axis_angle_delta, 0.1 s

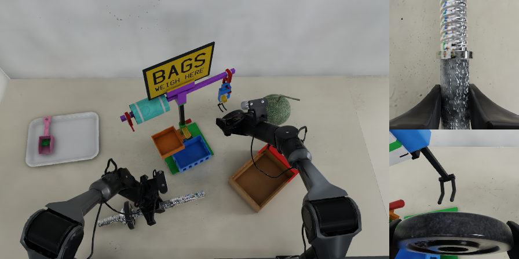R 446 -138 181, 59 56 -58, 40 -83 -40, 96. L 196 101 54, -15 -43 -89, -94 -22 26, 25. Camera -2 -7 1046, 43 -1 -90, -2 -100 0

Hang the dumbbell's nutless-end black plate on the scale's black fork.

right position: 0.2 1.2 0.7; rotation: 0.90 0.16 0.41 2.7; gripper: 5.5
left position: 0.0 0.0 0.0; rotation: 0.28 -0.67 0.69 0.1; gripper: 0.0
